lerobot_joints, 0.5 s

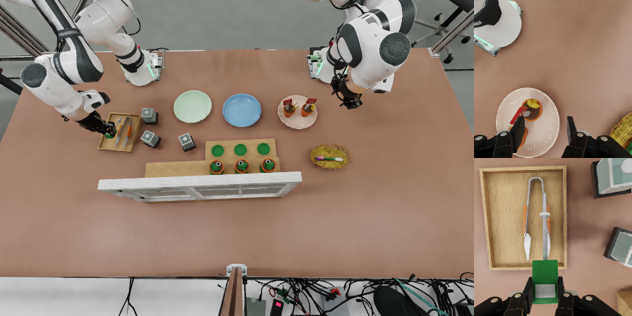R joints 53 -15 -57 -150 -20 141 -162, 429 -545 150, 2 -1 -100, 9 100 -1, 30. L joints 64 -64 -69 -137 -44 83 -96, 328 420 242, -29 11 -95, 83 53 -19, 54. Camera 823 26 935, -33 -2 -94, 0 100 -2
{"right_j1.pos": 52.9, "right_j2.pos": -14.6, "right_j3.pos": -57.1, "right_j4.pos": -149.9, "right_j5.pos": -20.2, "right_j6.pos": 141.3, "right_j7.pos": -162.0, "right_grip.pos": 34, "left_j1.pos": 64.2, "left_j2.pos": -64.0, "left_j3.pos": -68.9, "left_j4.pos": -137.0, "left_j5.pos": -43.8, "left_j6.pos": 82.9, "left_j7.pos": -96.5, "left_grip.pos": 61}

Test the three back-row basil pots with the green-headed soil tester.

{"right_j1.pos": 92.2, "right_j2.pos": -19.1, "right_j3.pos": -102.8, "right_j4.pos": -140.6, "right_j5.pos": -25.4, "right_j6.pos": 131.7, "right_j7.pos": -165.4, "right_grip.pos": 20, "left_j1.pos": 64.2, "left_j2.pos": -64.0, "left_j3.pos": -68.9, "left_j4.pos": -137.0, "left_j5.pos": -43.8, "left_j6.pos": 82.9, "left_j7.pos": -96.5, "left_grip.pos": 61}
